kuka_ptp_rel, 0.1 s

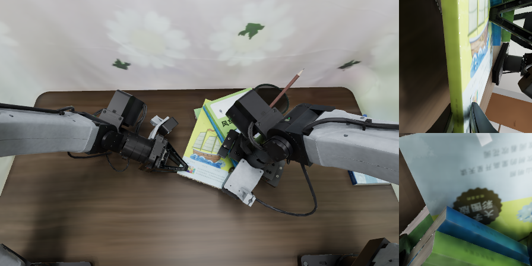R joints 40 94 53 -38 0 -110, 239 -119 40, 15 13 -98, 48 86 19, 98. L joints -27 110 50 -10 62 -23, 230 34 47, -26 -86 -45, -11 -43 89, 14. Camera 55 -2 566, 46 -2 -89, -3 -100 1

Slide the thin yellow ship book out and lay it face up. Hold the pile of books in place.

R: PTP_REL {A1 0.09, A2 0.10, A3 0.13, A4 -0.15, A5 0.13, A6 0.07}
L: PTP_REL {A1 0.00, A2 -0.05, A3 -0.13, A4 0.19, A5 0.01, A6 -0.15}
L: GRIP(0.0)
